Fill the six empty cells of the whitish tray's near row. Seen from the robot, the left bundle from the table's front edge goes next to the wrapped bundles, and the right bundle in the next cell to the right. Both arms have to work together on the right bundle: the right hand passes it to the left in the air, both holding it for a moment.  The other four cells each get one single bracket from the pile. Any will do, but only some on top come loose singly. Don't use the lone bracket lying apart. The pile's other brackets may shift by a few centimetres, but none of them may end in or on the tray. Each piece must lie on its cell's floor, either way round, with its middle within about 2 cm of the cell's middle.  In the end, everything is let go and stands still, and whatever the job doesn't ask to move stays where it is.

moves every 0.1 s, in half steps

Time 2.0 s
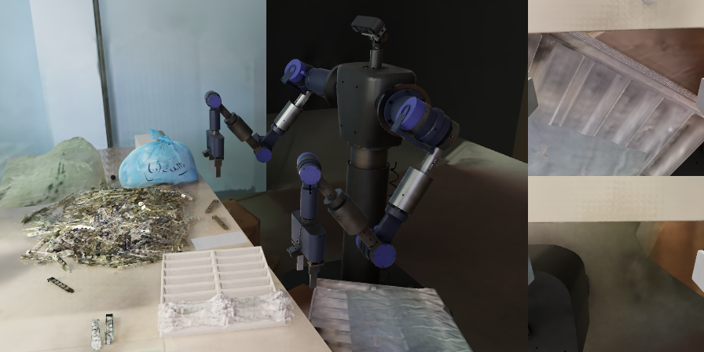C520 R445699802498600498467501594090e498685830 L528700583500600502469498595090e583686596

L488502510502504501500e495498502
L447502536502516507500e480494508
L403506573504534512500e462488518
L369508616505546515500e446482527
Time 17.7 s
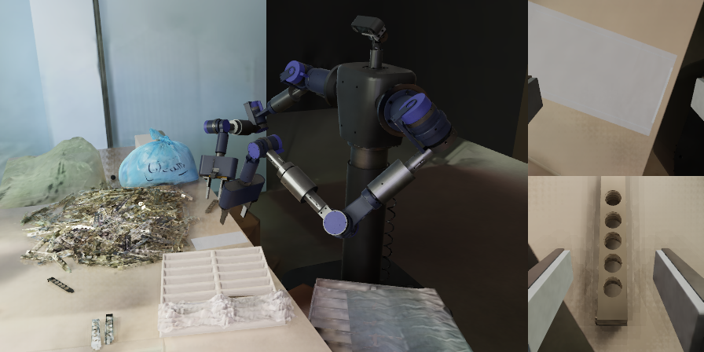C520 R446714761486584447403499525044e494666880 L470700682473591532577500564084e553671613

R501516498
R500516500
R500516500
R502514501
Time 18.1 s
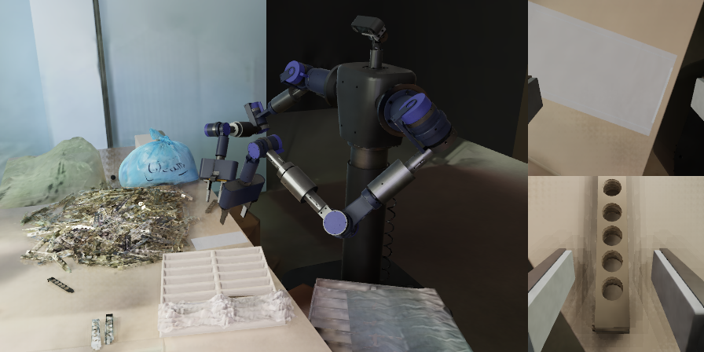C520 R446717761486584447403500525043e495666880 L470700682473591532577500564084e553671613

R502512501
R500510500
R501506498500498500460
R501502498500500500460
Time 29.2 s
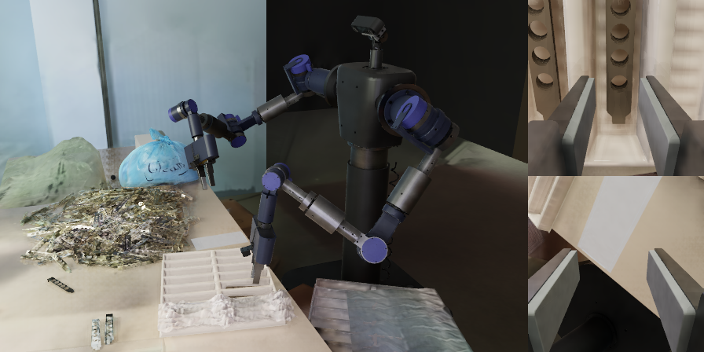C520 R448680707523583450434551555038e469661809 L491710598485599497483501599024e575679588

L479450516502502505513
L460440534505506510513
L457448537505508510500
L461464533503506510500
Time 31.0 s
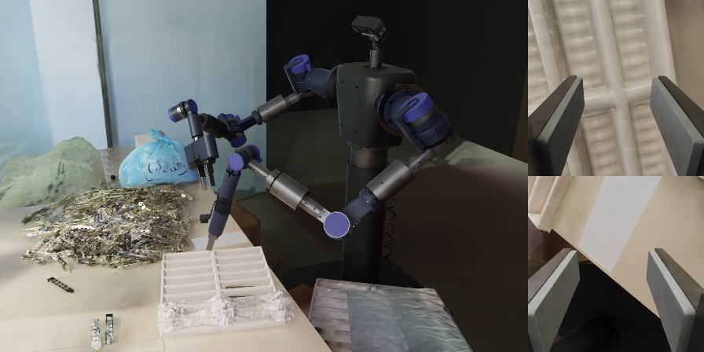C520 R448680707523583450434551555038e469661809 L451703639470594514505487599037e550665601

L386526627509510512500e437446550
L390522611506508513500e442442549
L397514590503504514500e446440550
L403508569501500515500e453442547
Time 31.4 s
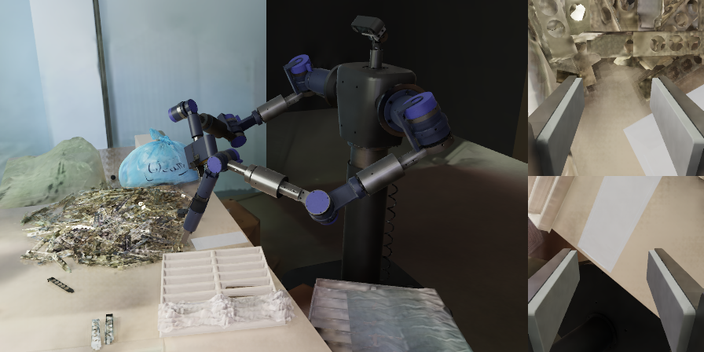C520 R448680707523583450434551555038e469661809 L431707659462591520511483598037e539655611

L410498548501500515500e461446543
L424496528500498513500e469454538
L443492516500496511500e478464526
L466492507500498506500e488480515
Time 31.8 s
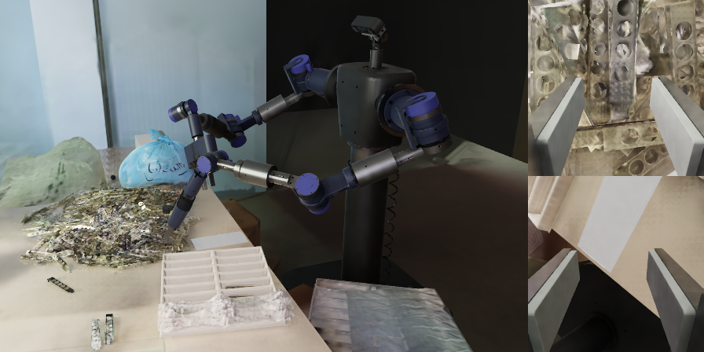C520 R448680707523583450434551555038e469661809 L415707667454587519511484598037e532645618

L487494502e495492507
L497498501
hold
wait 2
L497506503
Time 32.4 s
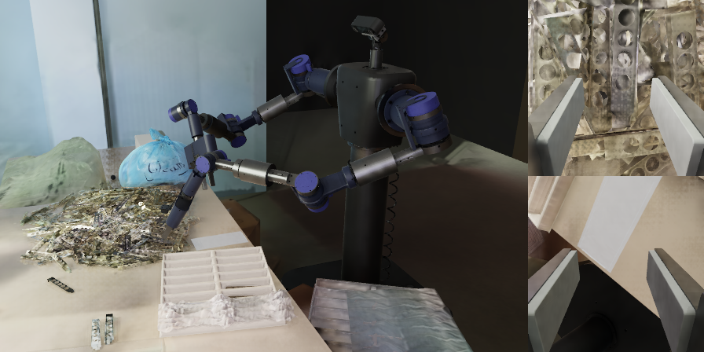C520 R448680707523583450434551555038e469661809 L413707667453586519511485598037e531644619

L494512506499502502500
L494514506
L495516507500504500500
L496516505
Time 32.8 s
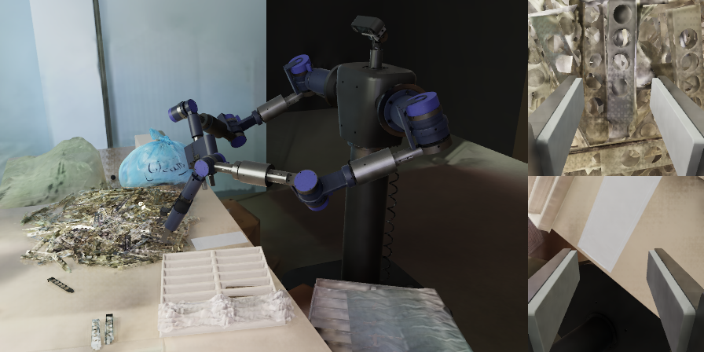C520 R448680707523583450434551555038e469661809 L412710668453586520513485598037e531643622

L496514505
L498514506
L501516504
L501516503
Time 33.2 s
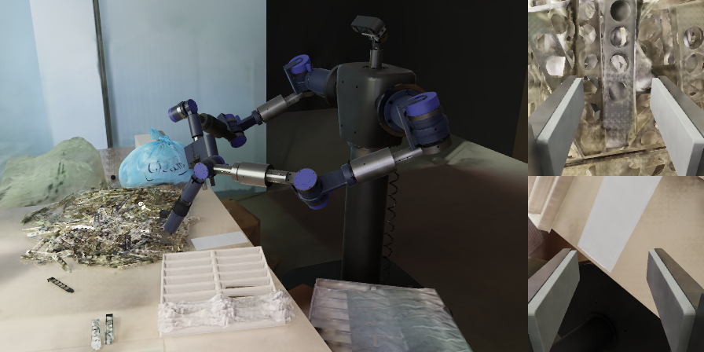C520 R448680707523583450434551555038e469661809 L411712669453586520514485598037e531643624

L499512502
L501512503
L501512503e498496493
L500506500500500500477e499496491
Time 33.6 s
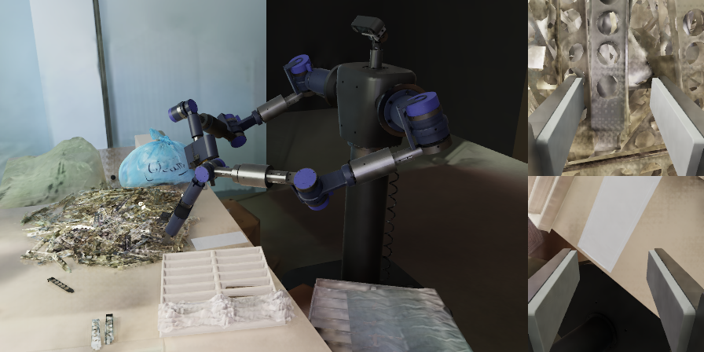C520 R448680707523583450434551555038e469661809 L412715671453586521514485598037e531643625

L501504498500500500477
L500500500500500500492
L500500500500500500495
hold
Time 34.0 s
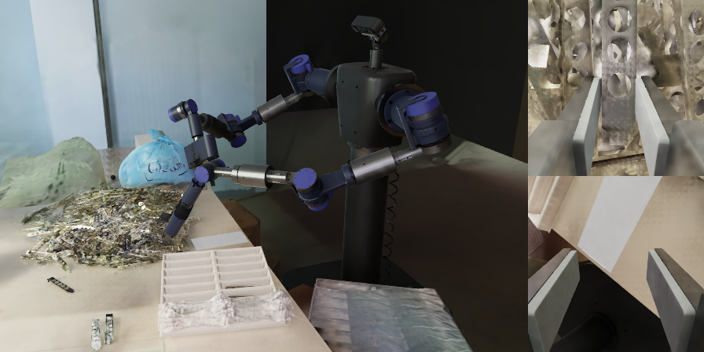C520 R448680707523583450434551555038e469661809 L412716670453586520514485598019e531643624

hold
L501490498500500500506
L500480500
L498466499
L498456499
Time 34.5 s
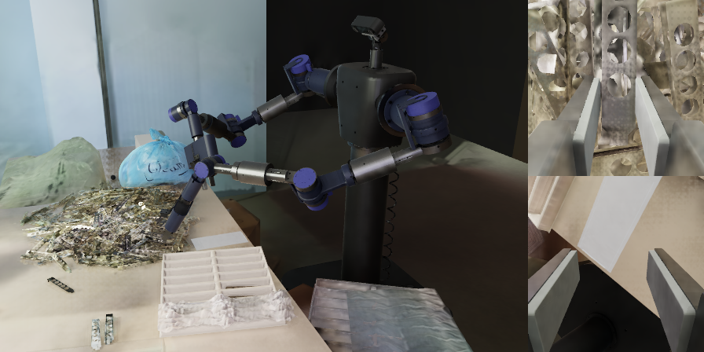C520 R448680707523583450434551555038e469661809 L412712670453586520514485598019e530642623

L521446484498496493500
L543440469495492485500
L542450466494492487500
L536464471498492489500
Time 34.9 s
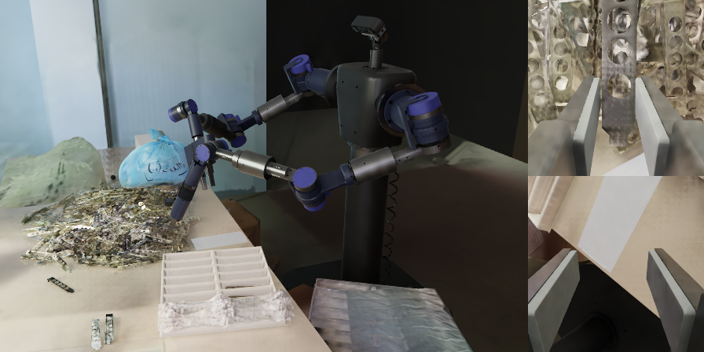C520 R448680707523583450434551555038e469661809 L419700664460590515508487599019e529639616

L536468471498492489500
L536468471496492488500
L521482484498496493500
L503496497
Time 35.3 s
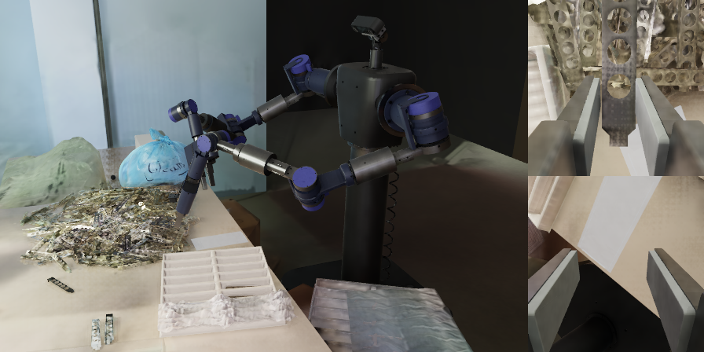C520 R448680707523583450434551555038e469661809 L425694660465593512503488599019e529638612

hold
hold
L509502499498502499500e503506497
L532510493498502495500e511522493
L561522479498502489500e522542487
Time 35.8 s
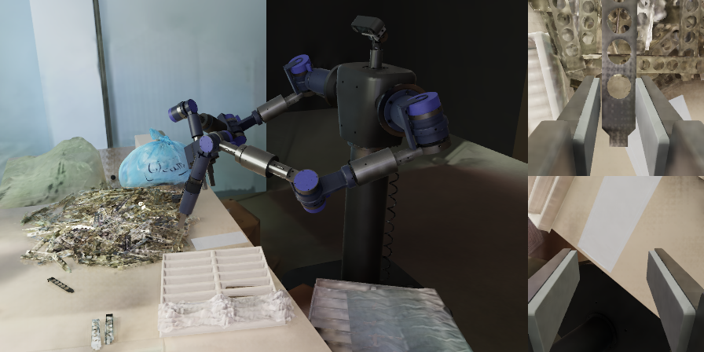C520 R448680707523583450434551555038e469661809 L430696659468594512503489599019e531641611

L588528464498502482500e533558480
L608526443495500479500e542570477
L617522423494496481500e553576477
L627518403494494481500e563580474
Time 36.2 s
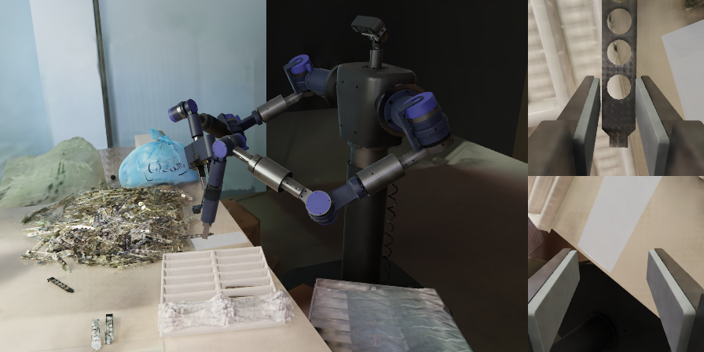C520 R448680707523583450434551555038e469661809 L453700645482598508501492600019e540656606

L630516388493488478500e566576475
L630512383492484480500e567570480
L628508387493484483500e566562481
L615506399495484485500e559552483
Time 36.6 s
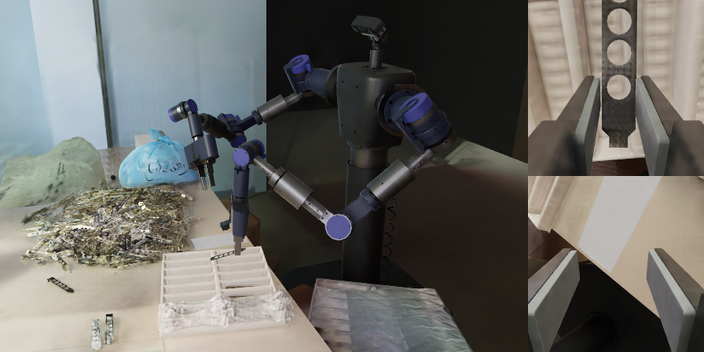C520 R448680707523583450434551555038e469661809 L480702621495600501489498599019e554669602

L592506423496486488500e546536489
L556504457499490491500e528520493
L521502484e510506497
L503500497
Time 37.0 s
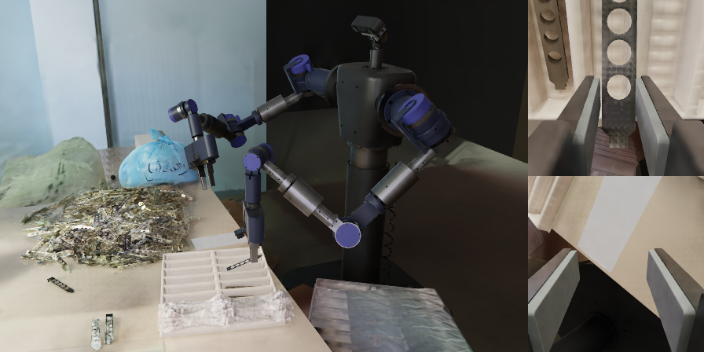C520 R448680707523583450434551555038e469661809 L490702613500600500484500599019e559674601

hold
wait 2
L497508497499500502500
L496514494
L496516492
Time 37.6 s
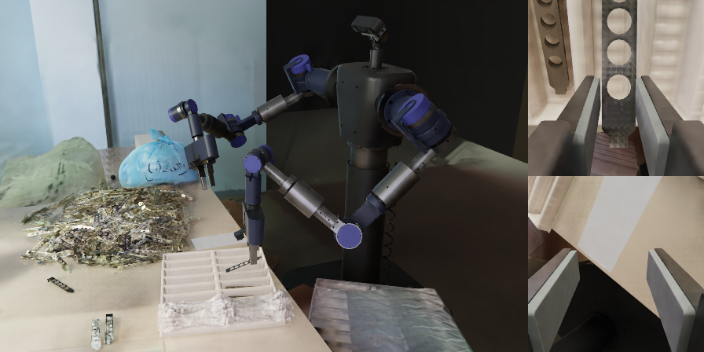C520 R448680707523583450434551555038e469661809 L490704612499600500483500599019e560674600

L496516494497500501500
L498516495
L499516497
L499520497
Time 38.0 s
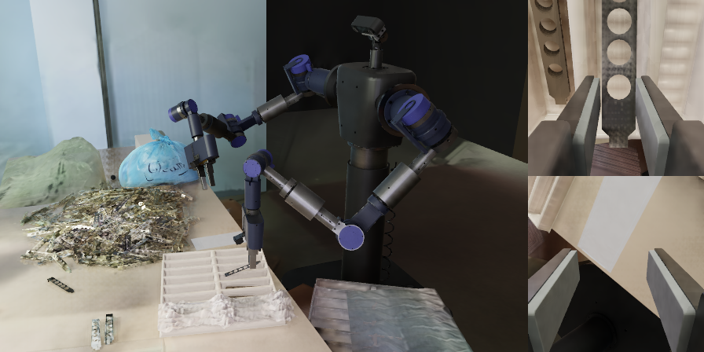C520 R448680707523583450434551555038e469661809 L489707611499600499483500599019e562675600

L500524500
L502522501
L500520500
L500514500
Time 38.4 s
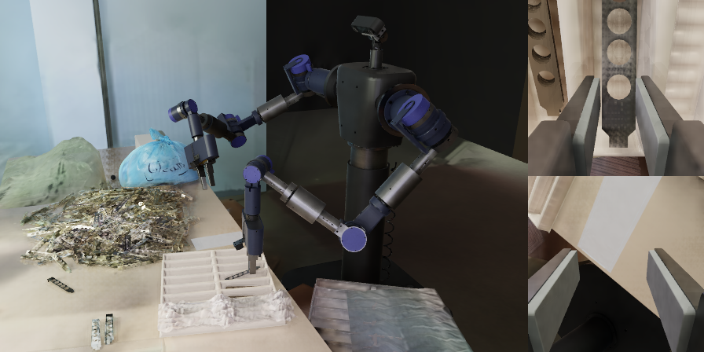C520 R448680707523583450434551555038e469661809 L489711611499600499483500599019e564677600

L501510498
L500506500500502500514
L500502500500502500505
L500500500500500500495
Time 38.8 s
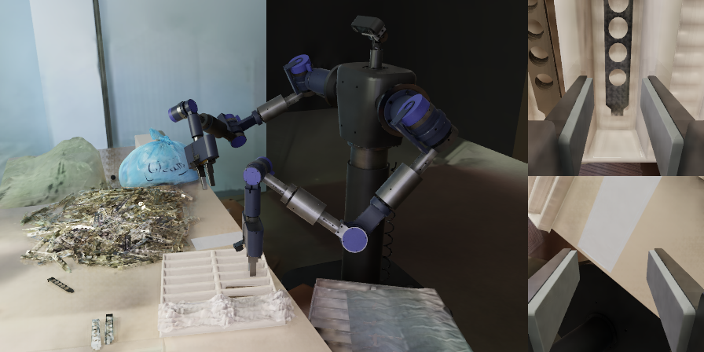C520 R448680707523583450434551555038e469661809 L489712611499600499484501599025e564677599

hold
hold
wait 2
L500482500
L500464500
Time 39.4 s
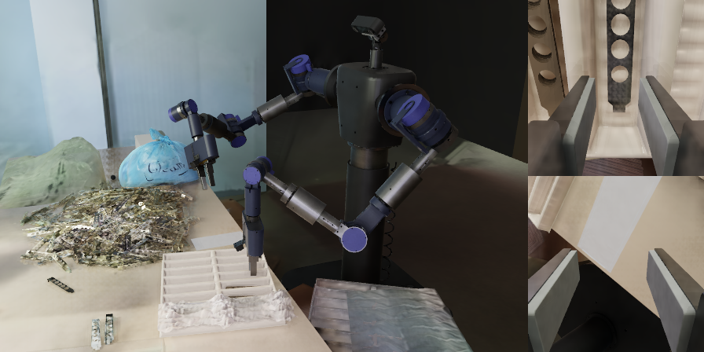C520 R448680707523583450434551555038e469661809 L489711611499600499484501599024e563676600

L481448518501510504513
L462440535500520506513
L473462522499512504500
L491488507
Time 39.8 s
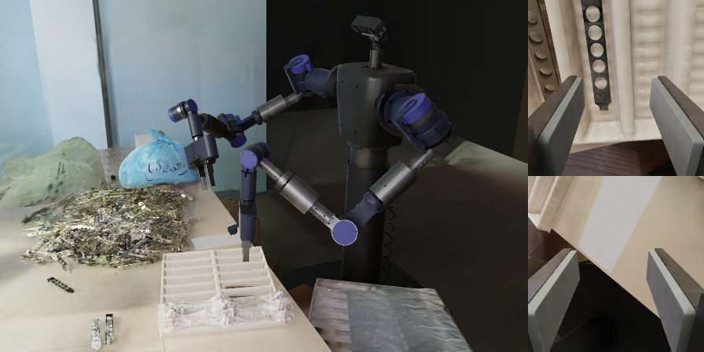C520 R448680707523583450434551555038e469661809 L484701615495600499492501600036e557672601

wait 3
L497500501500502500500e498498499
L490502511502508501500e495496502
L477504522503518503500e490494505
L467506533503526503500e485490505
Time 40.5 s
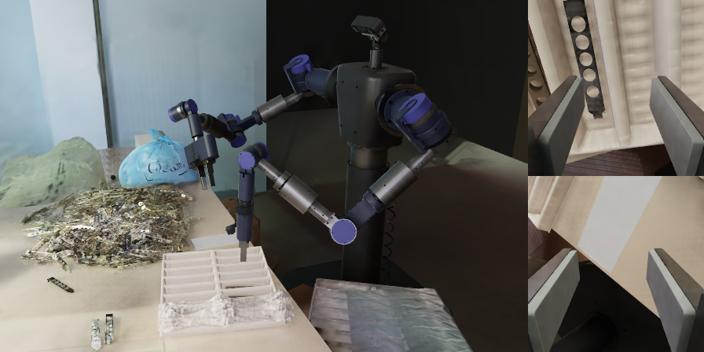C520 R448680707523583450434551555038e469661809 L482702617495600500499500600036e556672601

L460506541502532505500e481484506
L453506549504538506500e480484508
L448508556504544506500e475480510
L443508564505548510500e474478512
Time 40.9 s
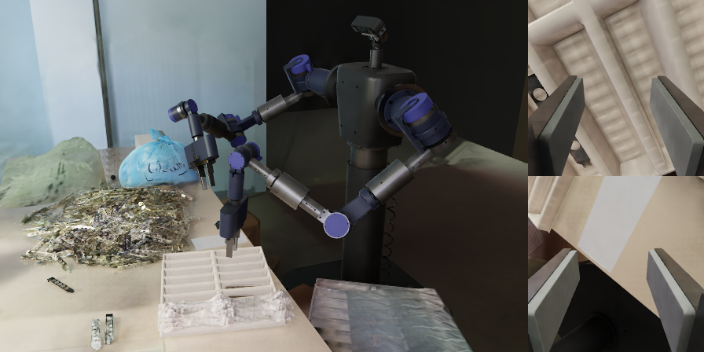C520 R448680707523583450434551555038e469661809 L471704629491599506532497595036e551667603

L441510568505550510500e474478512
L440510572504552512500e471474515
L438508571503554514500e471472515
L439508569503552514500e471470515
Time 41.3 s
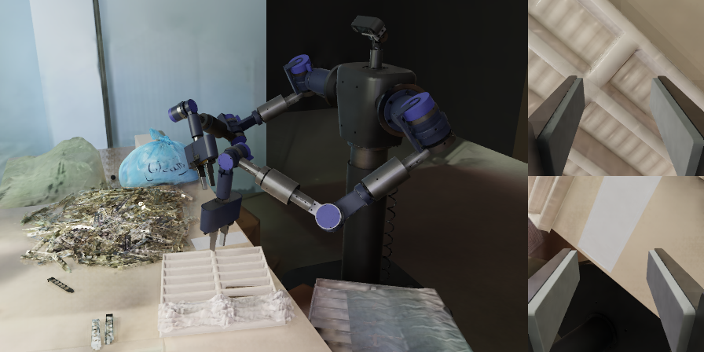C520 R448680707523583450434551555038e469661809 L458707644486598514567499574036e545662606

L440506565503550516500e471468515
L440504565502552518500e471468515
L441504557500548517500e472466518
L441502551500544519500e472468518
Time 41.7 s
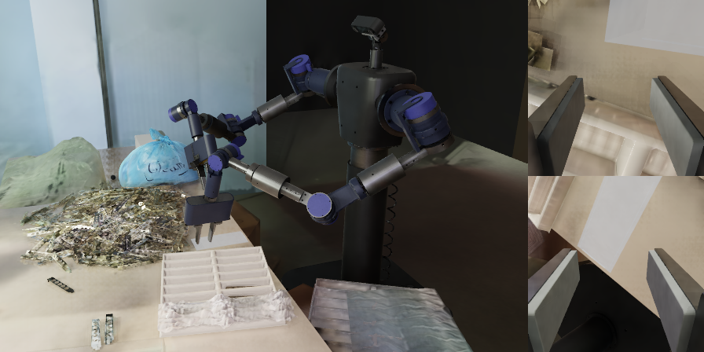C520 R448680707523583450434551555038e469661809 L445708657480596522590509543036e539655610

L444498550500542519500e475468516
L446498542498540518500e477468515
L449496535498536518500e480470514
L453494525498530518500e483476511
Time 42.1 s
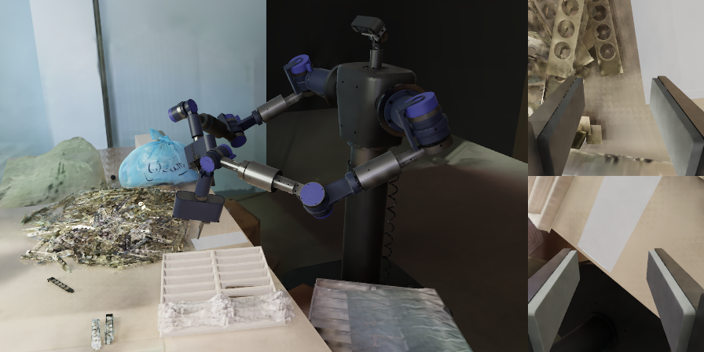C520 R448680707523583450434551555038e469661809 L434708666474593527596522516036e535649613

L458492521496524518500e486478510
L464494517497520514500e488480509
L470494513498518512500e490482509
L478494507497512509500e494488506
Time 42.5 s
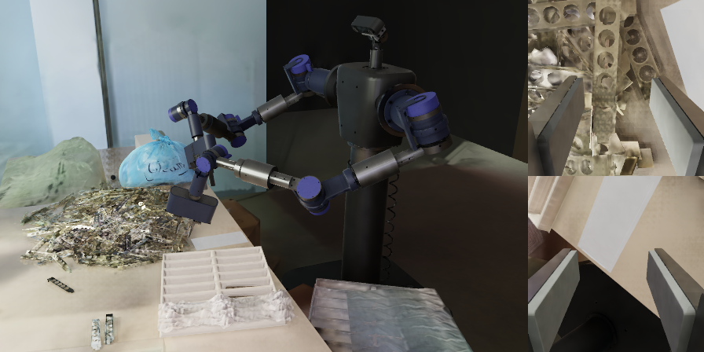C520 R448680707523583450434551555038e469661809 L427707669469590529595532501036e532645615

L488498504499506504500e496492505
L495498502e497496501
hold
hold
